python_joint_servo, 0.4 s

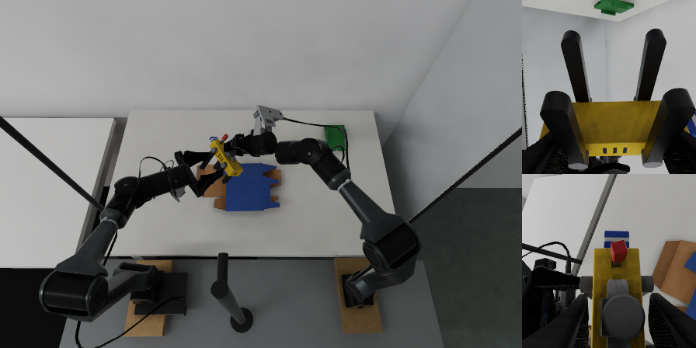R joints 31 91 -83 46 46 -5, 307 57 303, 24 78 -58, 40 -62 -67, 44. L joints -7 64 -37 90 -51 108, 271 117 271, 53 -81 -24, 84 54 0, 68. Camera -160 -27 1014, 48 1 -88, 3 -100 0
right.servo_j([0.546, 1.582, -1.441, 0.796, 0.803, -0.090])
right.gripper.move(0.044)
left.servo_j([-0.129, 1.118, -0.644, 1.567, -0.895, 1.888])
left.gripper.move(0.068)

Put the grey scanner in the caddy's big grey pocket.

right.servo_j([0.546, 1.582, -1.440, 0.796, 0.792, -0.090])
left.gripper.move(0.040)
